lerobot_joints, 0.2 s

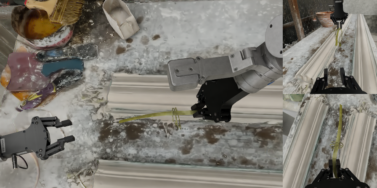R joints 101 56 -130 -89 47 -11 59, 369 -179 153, -18 60 -78, 96 29 0, 7. L joints -48 62 107 -90 -56 -46 -22, 325 98 122, 32 -94 -11, -95 -32 0, 28. Camera 150 -231 866, 32 22 -92, 9 -98 -20
{"right_j1.pos": 100.5, "right_j2.pos": 55.6, "right_j3.pos": -129.9, "right_j4.pos": -88.7, "right_j5.pos": 47.2, "right_j6.pos": -11.1, "right_j7.pos": 58.8, "right_grip.pos": 11, "left_j1.pos": -47.9, "left_j2.pos": 61.7, "left_j3.pos": 107.0, "left_j4.pos": -90.4, "left_j5.pos": -55.6, "left_j6.pos": -46.1, "left_j7.pos": -22.5, "left_grip.pos": 39}

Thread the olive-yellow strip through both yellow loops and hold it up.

{"right_j1.pos": 98.2, "right_j2.pos": 64.2, "right_j3.pos": -129.0, "right_j4.pos": -94.2, "right_j5.pos": 44.3, "right_j6.pos": -8.7, "right_j7.pos": 55.3, "right_grip.pos": 4, "left_j1.pos": -47.9, "left_j2.pos": 61.7, "left_j3.pos": 107.0, "left_j4.pos": -90.4, "left_j5.pos": -55.6, "left_j6.pos": -46.1, "left_j7.pos": -22.5, "left_grip.pos": 39}
